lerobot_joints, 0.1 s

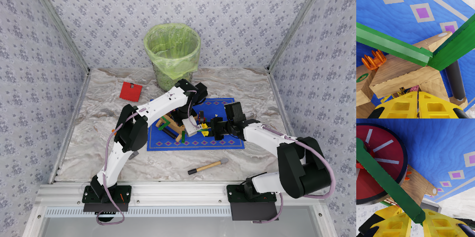R joints 17 81 36 -12 -37 105, 268 -118 86, 25 70 -67, -91 -6 -40, 10. L joints -48 134 124 -84 -2 102, 302 -17 89, -2 8 -100, -50 86 8, 0. Camera -112 -2 853, 50 0 -87, 0 -100 -1
{"right_j1.pos": 17.0, "right_j2.pos": 81.4, "right_j3.pos": 36.5, "right_j4.pos": -11.7, "right_j5.pos": -37.0, "right_j6.pos": 105.4, "right_grip.pos": 11, "left_j1.pos": -47.8, "left_j2.pos": 134.4, "left_j3.pos": 124.0, "left_j4.pos": -83.7, "left_j5.pos": -1.9, "left_j6.pos": 102.3, "left_grip.pos": 0}

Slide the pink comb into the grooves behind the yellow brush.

{"right_j1.pos": 17.0, "right_j2.pos": 81.4, "right_j3.pos": 36.5, "right_j4.pos": -11.7, "right_j5.pos": -37.0, "right_j6.pos": 105.4, "right_grip.pos": 0, "left_j1.pos": -47.8, "left_j2.pos": 134.4, "left_j3.pos": 124.0, "left_j4.pos": -83.7, "left_j5.pos": -1.9, "left_j6.pos": 102.3, "left_grip.pos": 0}
